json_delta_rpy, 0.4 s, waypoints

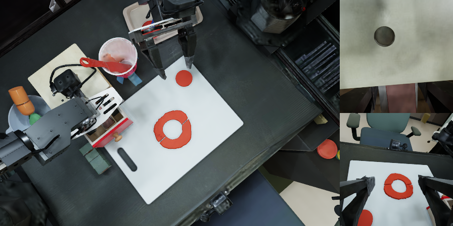R 11 -108 179, -86 30 -41, 19 94 29, 62. L 62 105 49, 14 -1 -99, 1 -100 2, 36. Camera -110 11 693, 10 -9 -99, -63 -78 0

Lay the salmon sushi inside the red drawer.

{"right": {"grip": 1.00}, "left": {"position": {"x": -0.8, "y": 5.8, "z": -17.8}, "rotation": {"roll": 0.9, "pitch": 0.1, "yaw": 0.4}, "grip": 0.00}}
